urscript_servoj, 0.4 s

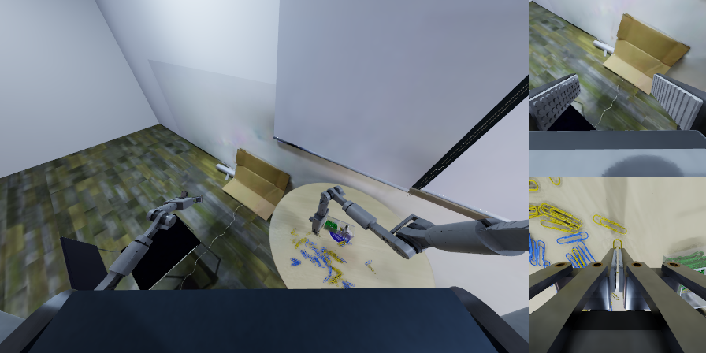R joints -69 88 76 -68 20 86 -23, 451 -309 46, -6 -10 -99, 73 -68 2, 2. L joints 74 103 -93 -80 8 42 -19, 615 426 184, 76 -3 -65, -1 -100 3, 81. Torso joints 307. Base. Camera 59 -2 904, 71 0 -70, -1 -100 -1
servoj([-1.2093, 1.5374, 1.3256, -1.1930, 0.3513, 1.4970, -0.3944]) # right
rq_move(248) # right
servoj([1.2949, 1.8028, -1.6313, -1.3883, 0.1443, 0.7339, -0.3376]) # left
rq_move(0) # left
set_torso([0.307])
set_base([0.000, 0.000, 0.0000])

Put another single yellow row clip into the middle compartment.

servoj([-1.2665, 1.4946, 1.3602, -1.3904, 0.3685, 1.6045, -0.2564]) # right
rq_move(253) # right
set_base([0.000, 0.000, 0.0021])
